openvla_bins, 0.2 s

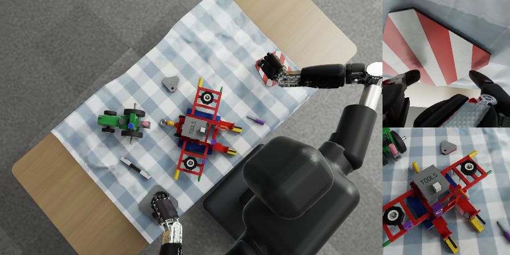R 322 -254 1118, 25 -41 87, -89 -45 4, 65, tips 15 4 146, -2 92 141, -2 40 81, -17 39 79, -33 39 78. L -133 292 1060, -44 4 90, 13 -99 10, 65, tips 8 5 147, 22 94 138, 14 40 79, 28 40 75, 44 41 72. Camera 1104, 0 -10 -99

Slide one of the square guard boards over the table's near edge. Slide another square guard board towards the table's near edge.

129 128 130 128 128 128 162 128 128 128 128 128 128 128 128 128 128 128 128 128 128 128 128 129 130 128 128 128 167 128 128 128 128 128 128 128 128 128 128 128 128 128 128 128
